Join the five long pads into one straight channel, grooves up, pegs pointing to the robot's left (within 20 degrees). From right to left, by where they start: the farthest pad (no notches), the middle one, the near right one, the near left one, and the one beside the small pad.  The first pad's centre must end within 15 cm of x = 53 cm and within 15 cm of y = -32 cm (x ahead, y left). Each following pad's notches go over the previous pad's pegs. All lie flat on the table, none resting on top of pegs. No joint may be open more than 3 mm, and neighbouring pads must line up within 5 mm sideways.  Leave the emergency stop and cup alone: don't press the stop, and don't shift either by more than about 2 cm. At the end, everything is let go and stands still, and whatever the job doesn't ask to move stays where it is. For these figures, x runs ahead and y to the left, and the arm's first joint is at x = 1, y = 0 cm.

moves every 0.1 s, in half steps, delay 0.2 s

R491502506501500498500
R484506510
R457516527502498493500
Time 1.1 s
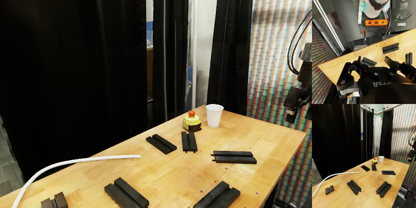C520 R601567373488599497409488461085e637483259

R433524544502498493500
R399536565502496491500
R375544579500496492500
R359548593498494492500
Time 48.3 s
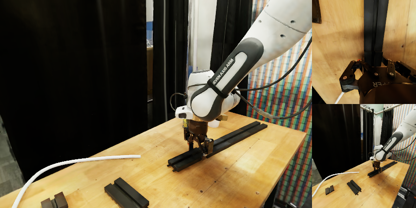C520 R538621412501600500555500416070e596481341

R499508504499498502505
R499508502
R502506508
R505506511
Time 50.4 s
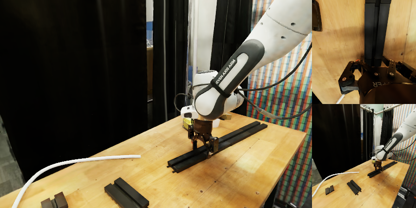C520 R543623415501600499556499417076e597482344

hold
hold
hold
hold
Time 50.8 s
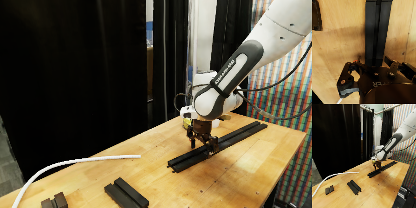C520 R542623416500600499556499417084e597482344

R504498499
R504498499
R503498497
hold
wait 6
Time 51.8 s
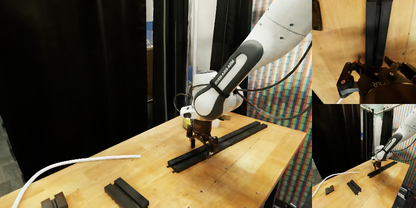C520 R542623415500600499556500417084e597482344

hold
hold
hold
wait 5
R500490502
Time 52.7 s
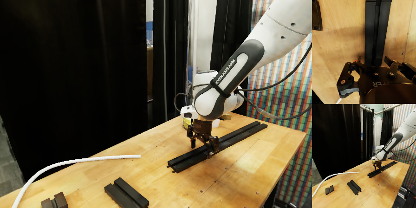C520 R543622415500600500556500417084e597482343

R500480502
R496450499500498500500
R493422496500492498500
R455416468499472496500
R418420444497450497500
R382444423497428497500
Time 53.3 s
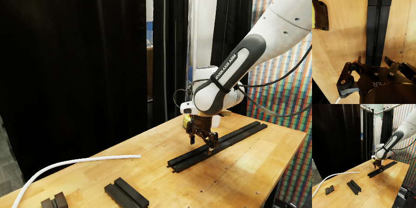C520 R541615416499600501559502420084e598479339

R361468415497412497500
R353488415497400495500
R355496423497390495500
R353502432498384492500
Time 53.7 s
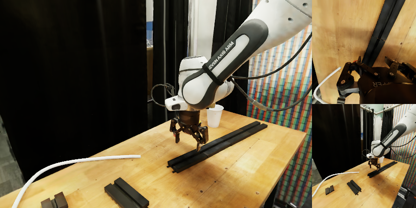C520 R521607402498600501587503450084e595477334

R350506439498380492500
R347510442499382494500
R345510442499384494500
R343512443499392494500
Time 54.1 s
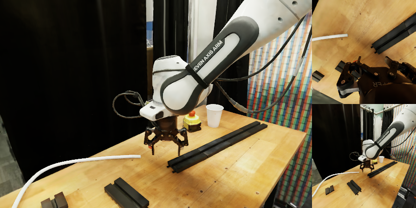C520 R502606390498600501600502501084e590479335

R342512445499400494500
R350526451497418495500
R357540458497434495500
R391558478497460495500
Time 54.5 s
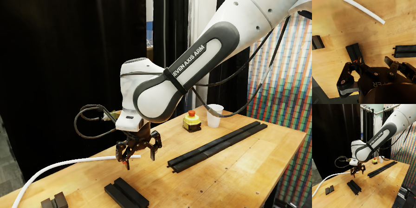C520 R478605375498600501581501558084e580486339

R420568493499480494500
R452566512499492494500
R473558523
R485542529
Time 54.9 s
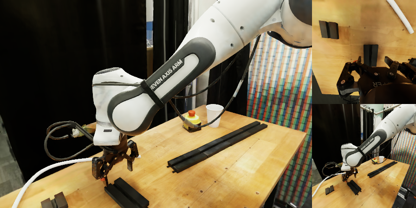C520 R465612368498600499570502572084e572494343

R488530528
R488520526
R489514523
R489510523
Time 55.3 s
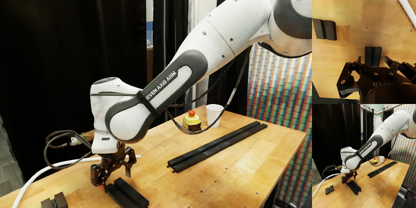C520 R464617369499600498569502572084e569498345

R489510523
R491510523
R491512523
R494512518
R495508512
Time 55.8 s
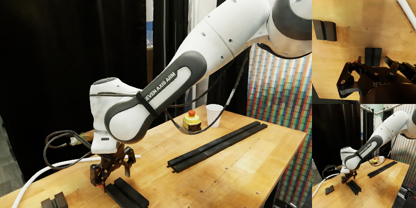C520 R463617370499600499569501572084e569499346

R497504505
hold
hold
R501496498
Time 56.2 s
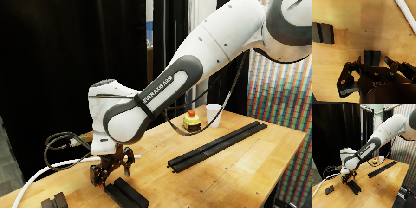C520 R463619372500600499569500572084e568501347

R501496498
R504496499
R504496499
R504496499
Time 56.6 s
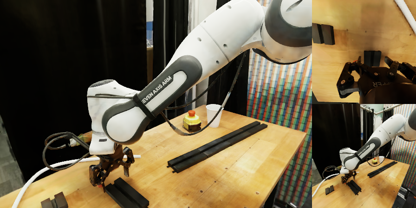C520 R462619371501600500570500572084e567501347

R504496499
R504498499
R504498499
R504496499
R504496499
R504498499
R504498499
R504500499
R504500499
R504500499
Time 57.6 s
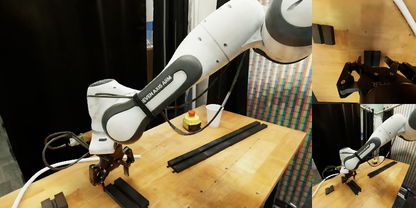C520 R462618372501600500570500572084e567501347

R505508497
R505516495
R503522497
R500526500
R497524503
R491522504
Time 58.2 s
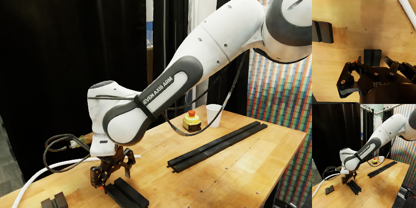C520 R464620370502600500569499572084e567501347

R488520503
R484516504
R484516504
R483516504500500506500
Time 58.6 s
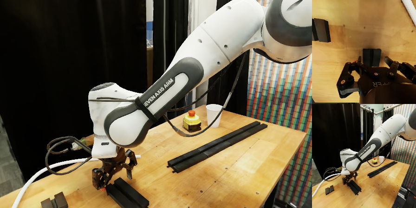C520 R465621370503600500569498572084e567501347

R483516504500500506460
R484514502500500506460
R488512501501500504460
R492506500500500502460
R494502501500500500460
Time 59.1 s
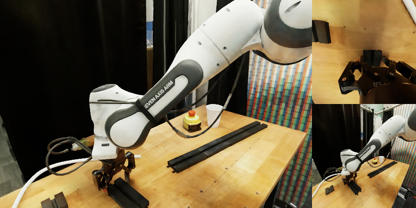C520 R464622371501600500570500572064e567502347

R496500501500502500460
R496500501500502500460
R496498501
R496494501
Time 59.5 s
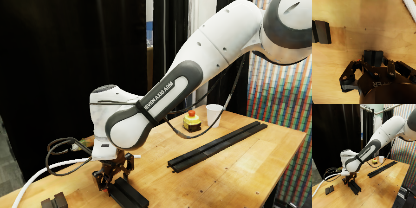C520 R463622371500600500570500572064e567502347

R496492501
R496480501e507498504
R496470501e511492503
R505440503500512500490
R514414507498524500490
R550414520500558498490
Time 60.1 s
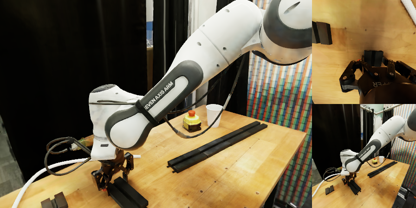C520 R462621371499600500571500571064e568501347

R587424528497588497490
R612448526495610495490
R625470522496620493490
R620482519497624497490
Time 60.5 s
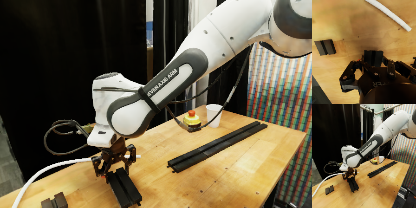C520 R467613376498600501591501541064e572496346

R613488515498626499490
R611490515498628500490
R609490516498628500490
R610496518500624500490
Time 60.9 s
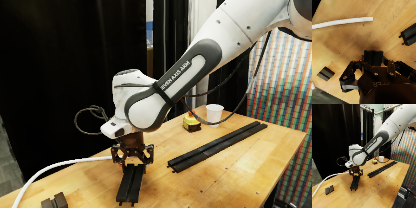C520 R481614381500600500598500479064e577490342

R610500518500618500490
R597510515500592500490
R581516511498568500490
R558516502498540500490
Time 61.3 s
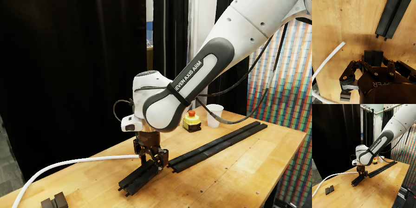C520 R495617387500600501569500428064e581486340

R542514496498522500490
R527506491498510500490
R518502491498506500490
R514496490
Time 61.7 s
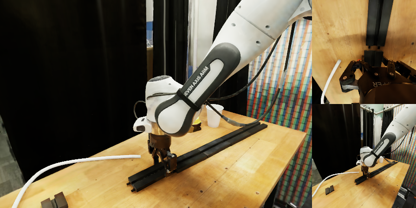C520 R502621389501600501557500418064e582485339

R510492491
R508492490
R508490490
R508490490
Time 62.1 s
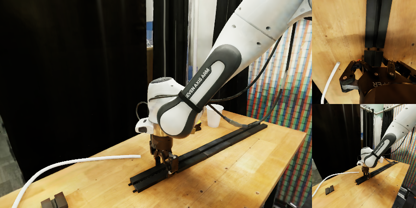C520 R503622389501600501556500417064e582485339

R508490490
R508490490
R506490492
R505490495
R503492497
R503496497
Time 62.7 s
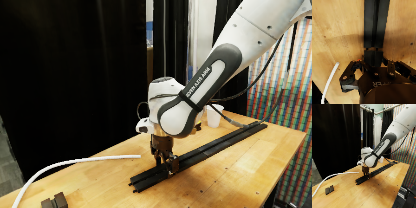C520 R503621389500600500555500416064e583485339

hold
hold
hold
hold
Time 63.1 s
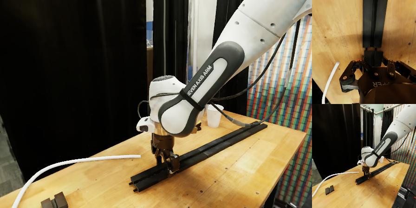C520 R504620388500600500555500416064e583484338

hold
R500504506498496500490
R503506512498494500490
R508508516
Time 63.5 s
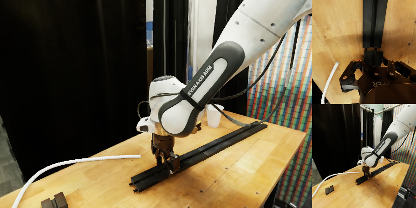C520 R504620388500600500555500417064e583484338

R516510521
R517510520
R519512520
R514512515
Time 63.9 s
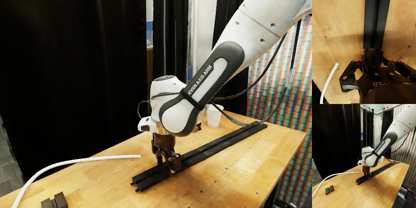C520 R506621390500600500557500418064e584484338

R509512512
R504510509500500502520
R502510508500500502520
R502510508500500502520
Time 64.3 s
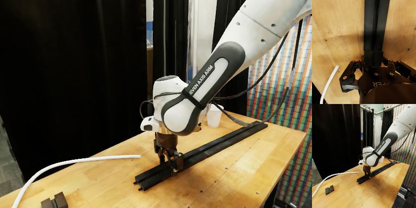C520 R507621391501600500557499418064e584484339

R502510508500500502514
R504508509500500502505
R506508509
R511508510
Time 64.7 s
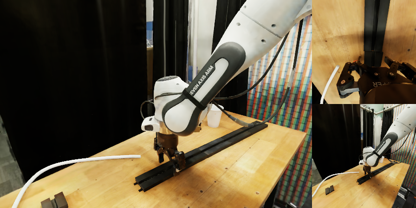C520 R508622391500600500557500418084e585484339

R515506509
R519506510
R523506511
R521504509
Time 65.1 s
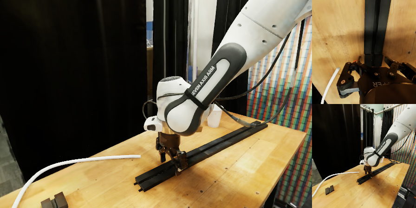C520 R510622393500600500557500418084e585484340

R516502506
R509500502500500500460
R504498499500500500460
R501496498500500500461
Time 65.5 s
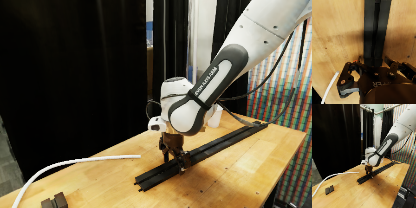C520 R513623394500600500557500418082e586484340

R500496498500500500471
R501498496500500498478
R501498498500500498478
R501498498500500498478
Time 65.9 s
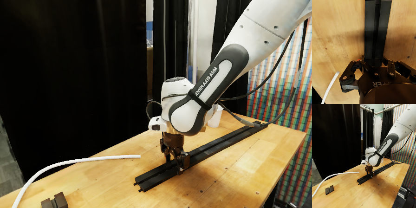C520 R513623394500600500557500418065e586484340

R501496498
R501496498500500498520
R501496498500500498520
R501496498500500498520
R501496498500500498513
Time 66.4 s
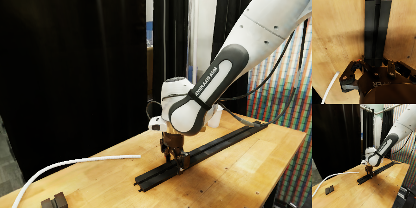C520 R513623394500600500557500418072e586484340

R501496498
R501496498
hold
hold
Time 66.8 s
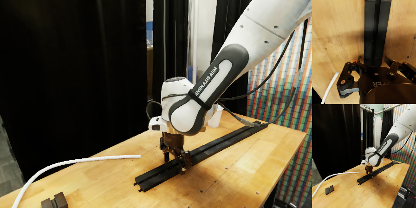C520 R513623394500600500557499418085e586484340

hold
hold
hold
hold
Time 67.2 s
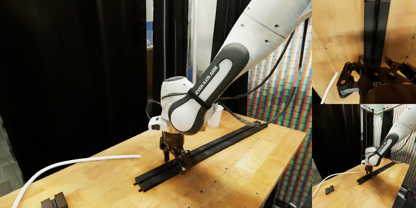C520 R513623394501600500557499418085e587483339

R498492500
R498482500
R500452502
R501424504
R508394508
R516376513
R520386515
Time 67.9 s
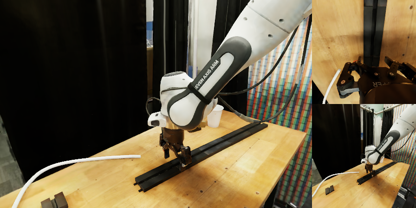C520 R513615394501600499557499418085e589480335

R522406515
R519436512
R515460511
R509478510
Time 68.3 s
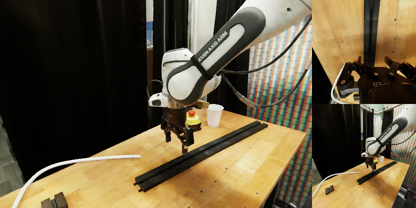C520 R516599396501600500557500418085e594475328

R506486509
R502492508
R502496508
R500498508
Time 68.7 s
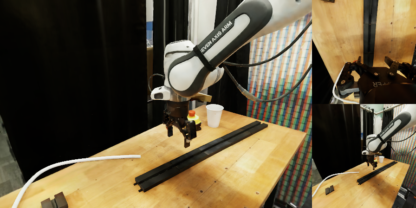C520 R517596396501600500557499418085e595474326

R500498508
R500498508
R500498506
R500500506
R497500505
